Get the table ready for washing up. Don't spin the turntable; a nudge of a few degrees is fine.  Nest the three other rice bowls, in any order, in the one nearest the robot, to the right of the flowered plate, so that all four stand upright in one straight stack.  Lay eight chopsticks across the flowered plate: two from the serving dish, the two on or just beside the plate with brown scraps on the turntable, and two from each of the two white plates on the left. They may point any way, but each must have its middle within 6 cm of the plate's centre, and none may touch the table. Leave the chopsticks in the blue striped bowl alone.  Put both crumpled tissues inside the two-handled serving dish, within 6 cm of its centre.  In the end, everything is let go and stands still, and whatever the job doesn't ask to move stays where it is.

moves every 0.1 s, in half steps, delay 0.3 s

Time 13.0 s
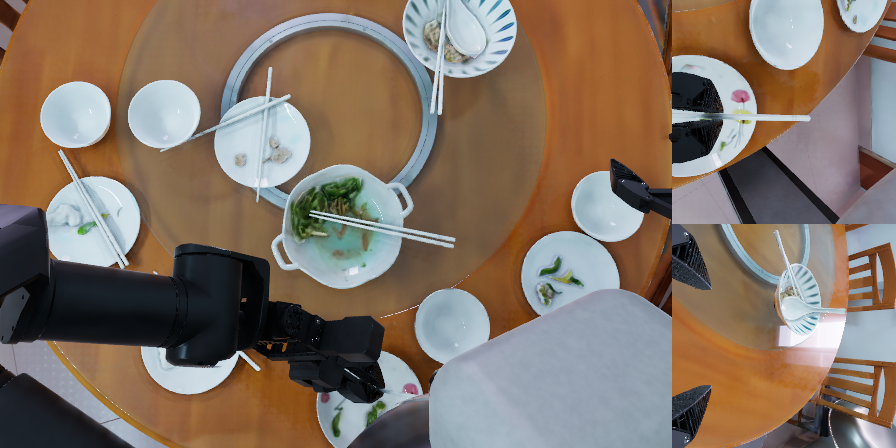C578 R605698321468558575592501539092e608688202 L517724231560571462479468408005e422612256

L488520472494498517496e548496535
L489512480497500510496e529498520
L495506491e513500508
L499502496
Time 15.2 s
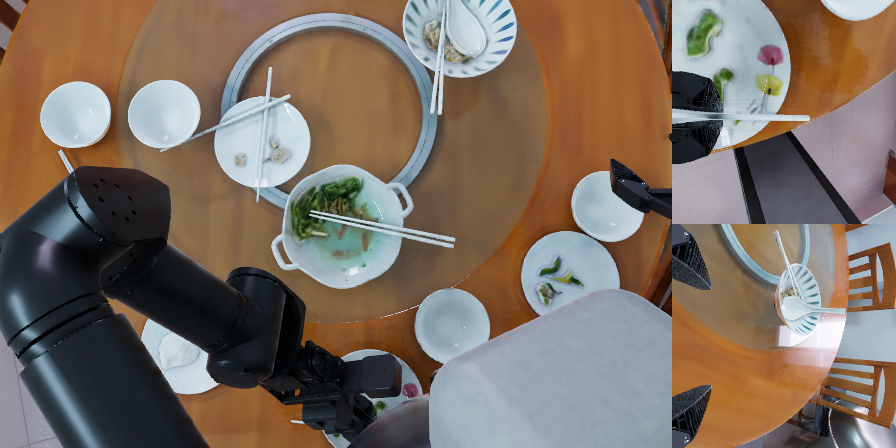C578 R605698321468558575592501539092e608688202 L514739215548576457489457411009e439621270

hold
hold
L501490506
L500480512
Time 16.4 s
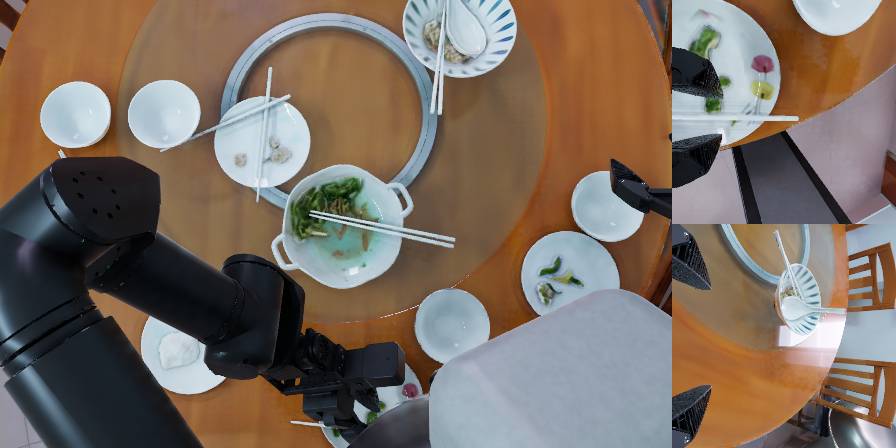C578 R605698321468558575592501539092e608688202 L515732219548576457489456411039e438613270

hold
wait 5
L503500508502500498500e496500497
L512498532505498491500e487500492
L521496564511498481500e474502482
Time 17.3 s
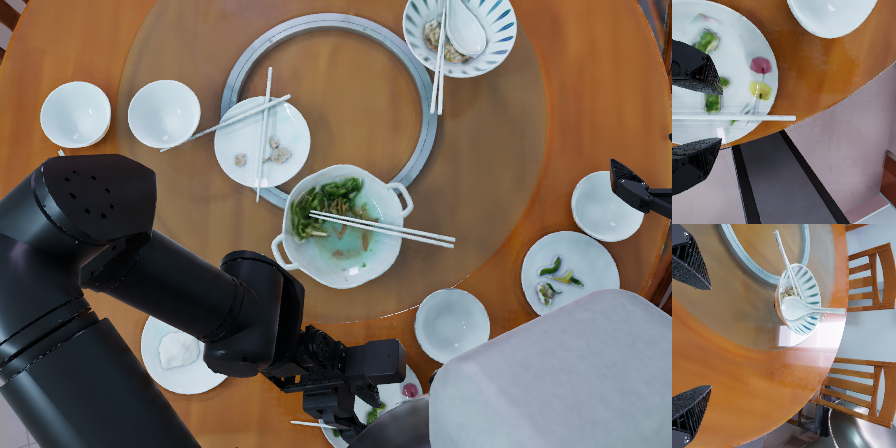C578 R605698321468558575592501539092e608688202 L515731220548576457489456411044e438611270

L521494596517500476500e463502475
L514488615522502471500e454502465
L498482627528506470500e448504456
L470482627532510472500e443506448
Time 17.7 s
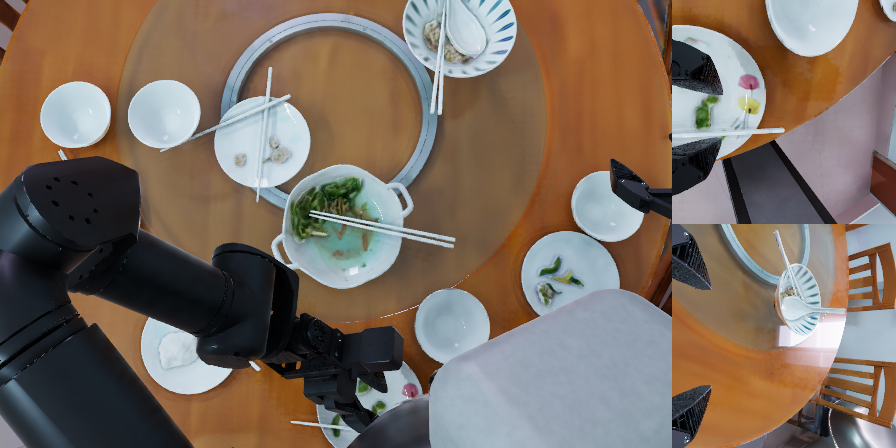C578 R605698321468558575592501539092e608688202 L518730228555574461485462409044e434612267

L441482619533516478500e442506441
L409488600532520486500e442508435
L382496580531524494500e445512432
L355510557530526502500e449514428
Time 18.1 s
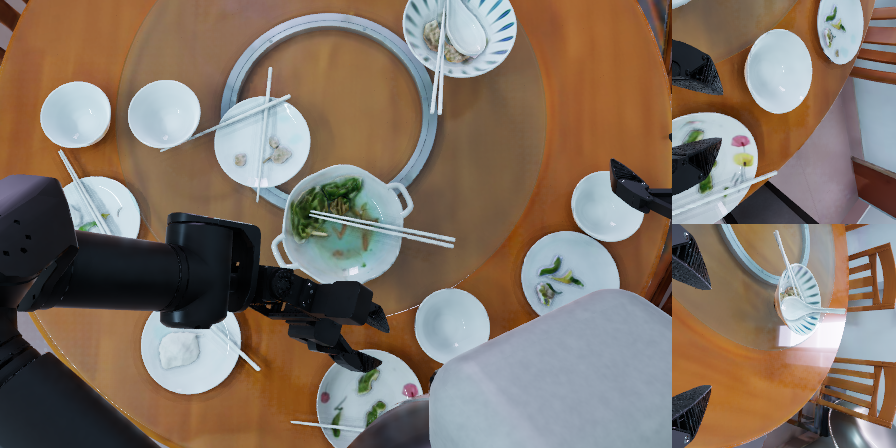C578 R605698321468558575592501539092e608688202 L516726251567567470472486405044e424612258

L338520534525526512500e456514427
L327526508518526519500e461514430
L329526492513524520500e469514435
L341524480507518521500e476512442
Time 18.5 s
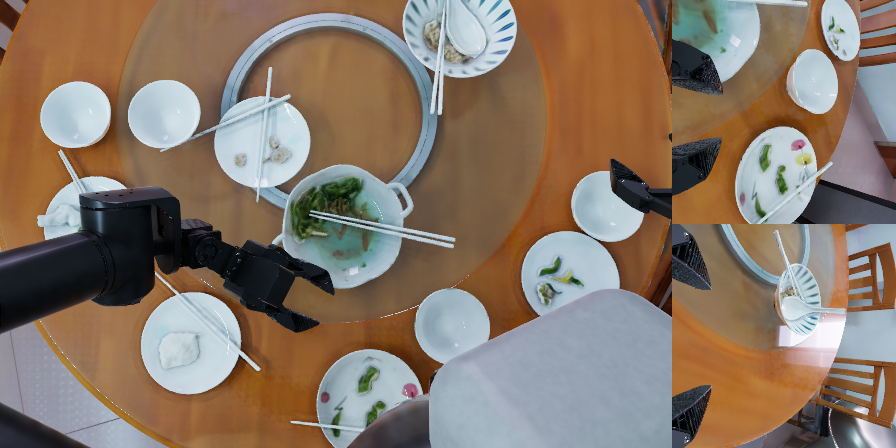C578 R605698321468558575592501539092e608688202 L491726263563572470452506412044e413614244

L362520473503514521500e481510451
L396514475500510516500e487508464
L438508483501506510500e493506479
L475504494e497502492
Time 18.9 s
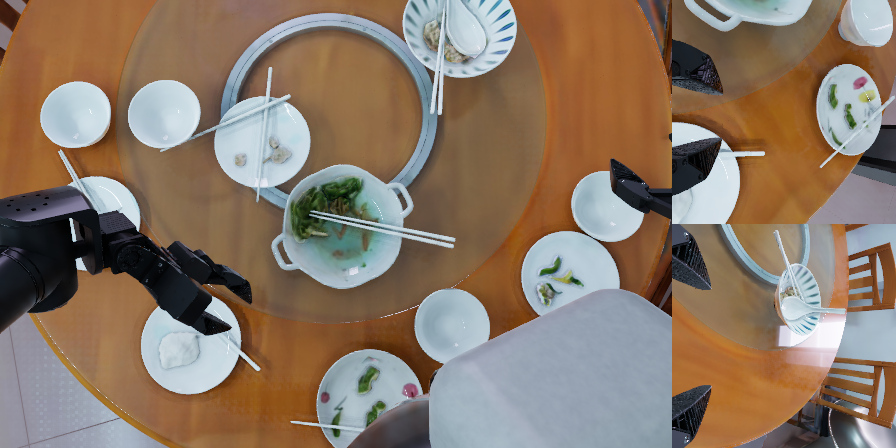C578 R605698321468558575592501539092e608688202 L458731260546582467437504423044e408617232

L492500497
hold
hold
hold
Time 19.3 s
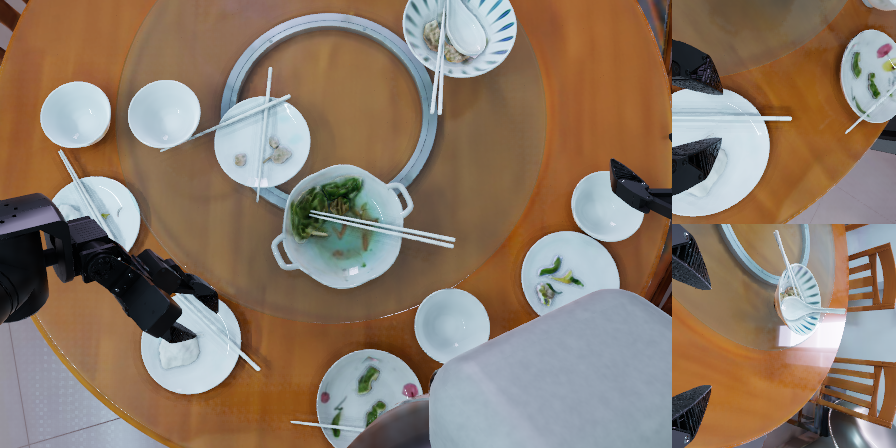C578 R605698321468558575592501539092e608688202 L447732257540585466434501425044e406618228

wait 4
L500512500498500500479
L500524500498500500479
L502532498500500500484
L501532496500500500494
L500530498
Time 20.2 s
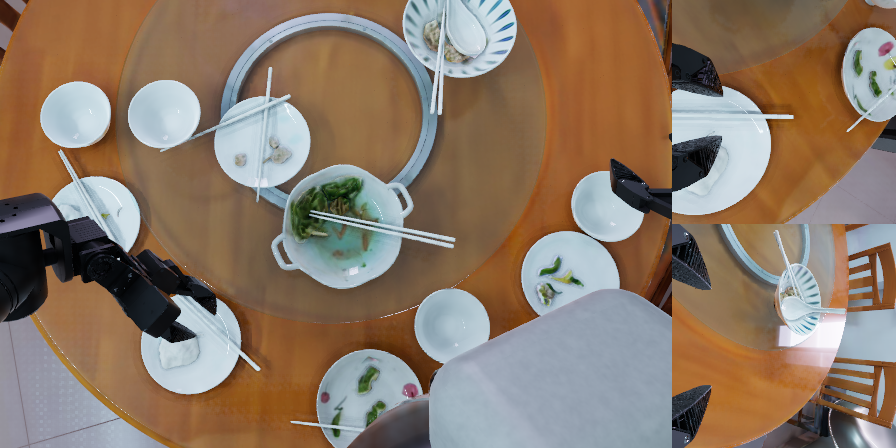C578 R605698321468558575592501539092e608688202 L447734257540585465434500425034e406618229

L500520500
L502520498
L502526500
L502522498
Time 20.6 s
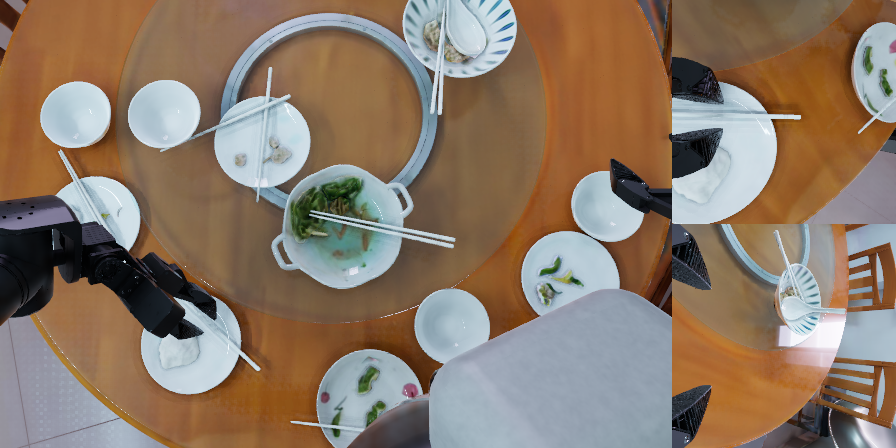C578 R605698321468558575592501539092e608688202 L446739257540585465434500425024e408621234

L500516498
L502514500
L502508500500500500476
L502502500500500500476
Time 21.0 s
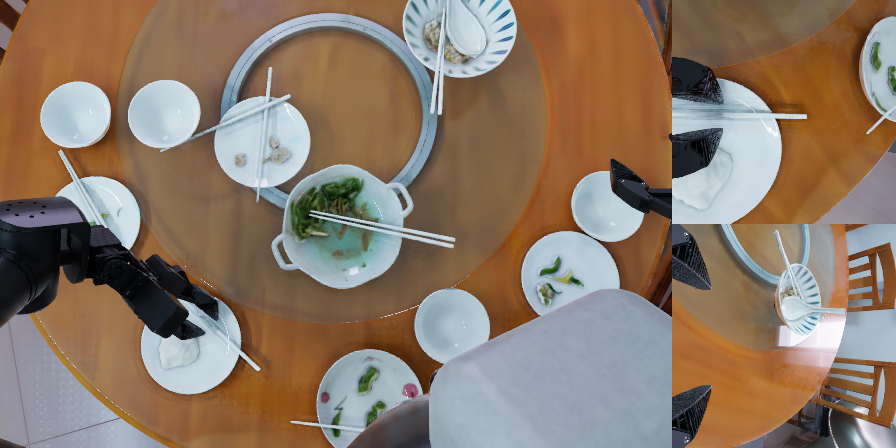C578 R605698321468558575592501539092e608688202 L446744257540585465434500425024e409622236

L502500500500500500485
hold
hold
hold
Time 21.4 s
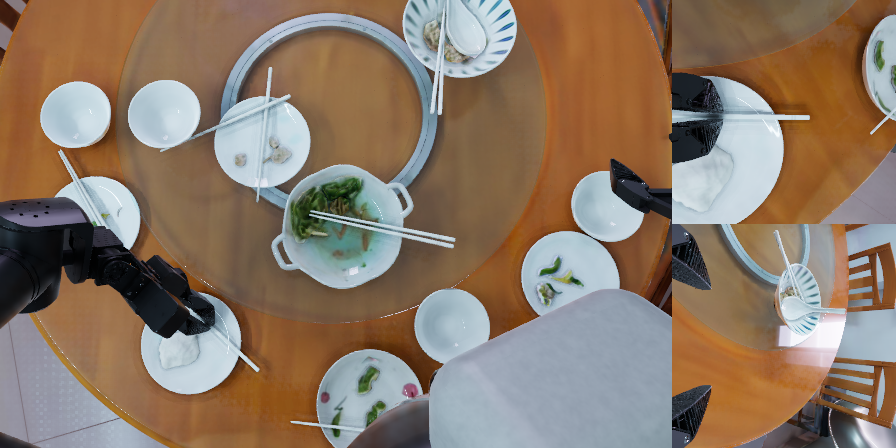C578 R605698321468558575592501539092e608688202 L446745257540585465434500425005e410623237

L502492500
L502482500
L502474500
L502470500
L502470502
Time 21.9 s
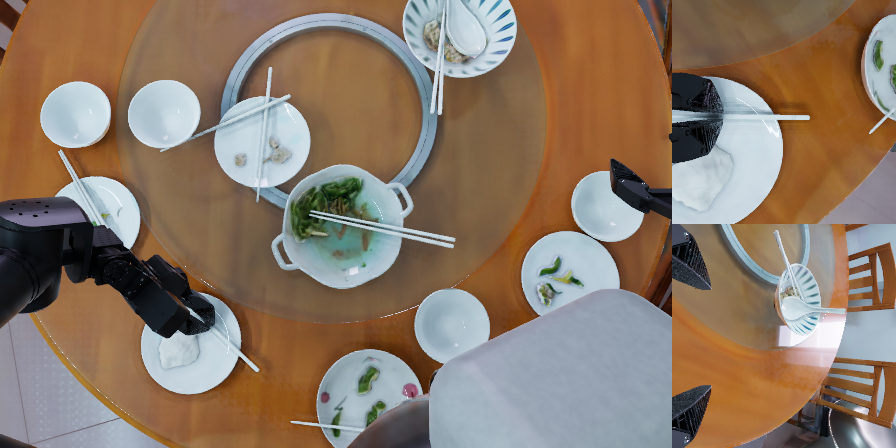C578 R605698321468558575592501539092e608688202 L446744257540585465434500425005e409623236

L502470502
L502470500
L502470500
L502470500
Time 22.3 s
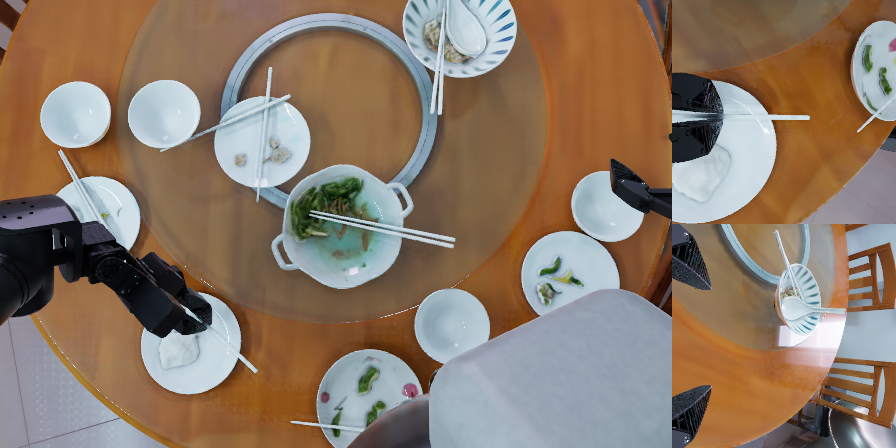C578 R605698321468558575592501539092e608688202 L446738257540585465434500425005e408620232

L502470502
L504470503
L502470500
L502476500
